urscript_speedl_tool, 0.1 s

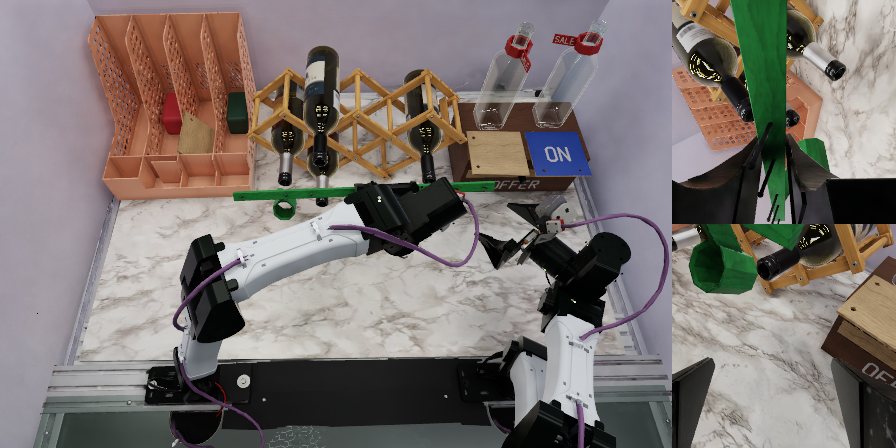R 307 753 430, -63 4 77, 76 -15 63, 85. L 51 691 456, -4 58 81, 5 81 -58, 16. Camera 941, 0 87 49, 100 0 0

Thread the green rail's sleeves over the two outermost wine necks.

speedl(in_tool([0.008, 0.014, -0.011, 0.04, 0.00, 0.13]), a=5) # right
rq_move(0) # right
speedl(in_tool([-0.003, -0.022, 0.024, -0.02, 0.01, -0.05]), a=5) # left
rq_move(255) # left
